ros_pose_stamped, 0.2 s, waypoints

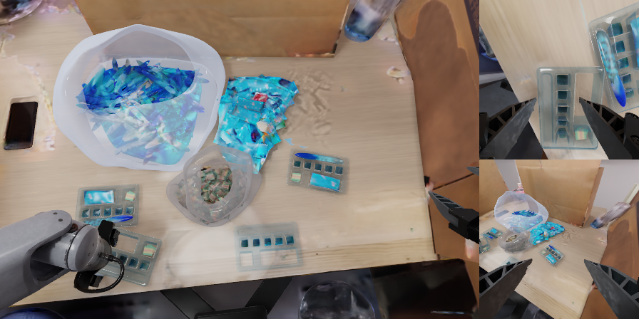R 251 -394 330, 74 31 -59, 40 -92 2, 82. L 239 253 29, 1 4 -100, 94 -35 0, 70. Camera 94 -31 848, 41 -4 -91, -10 -99 0
right_pose: {position: {x: 0.2514, y: -0.3940, z: 0.3297}, orientation: {x: -0.872, y: -0.187, z: -0.445, w: 0.083}}
right_gripper: {position: 0.0822}
left_pose: {position: {x: 0.2389, y: 0.2530, z: 0.0287}, orientation: {x: -0.821, y: -0.570, z: -0.016, w: 0.012}}
left_gripper: {position: 0.0697}

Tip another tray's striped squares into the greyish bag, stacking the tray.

left_pose: {position: {x: 0.2379, y: 0.2531, z: 0.0258}, orientation: {x: -0.822, y: -0.569, z: -0.015, w: 0.013}}
left_gripper: {position: 0.0692}
